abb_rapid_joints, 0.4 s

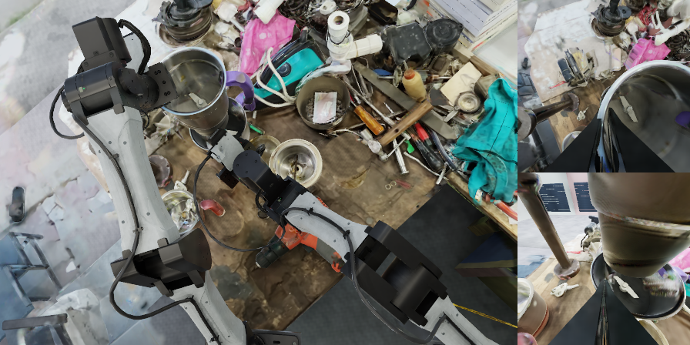R joints 51 148 106 25 0 0, 435 317 149, 59 75 -29, 79 -62 0, 0. L joints 18 129 147 -79 1 -4, 495 386 318, 46 12 -88, 35 -93 5, 10. Camera 167 72 915, 26 18 -95, 3 -98 -17
T_ROB_R: MoveAbsJ [51.5,147.7,106.3,24.8,-0.3,-0.2], vmax, fine, tool0;
T_ROB_R: g_MoveTo 0.0;
T_ROB_L: MoveAbsJ [18.2,129.4,147.3,-79.3,1.4,-3.7], vmax, fine, tool0;
T_ROB_L: g_MoveTo 9.6;

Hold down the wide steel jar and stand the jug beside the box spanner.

T_ROB_R: MoveAbsJ [51.4,148.2,106.1,23.3,0.0,0.0], vmax, fine, tool0;
T_ROB_L: MoveAbsJ [18.6,128.1,146.9,-77.8,4.4,-3.2], vmax, fine, tool0;
T_ROB_L: g_MoveTo 0.0;
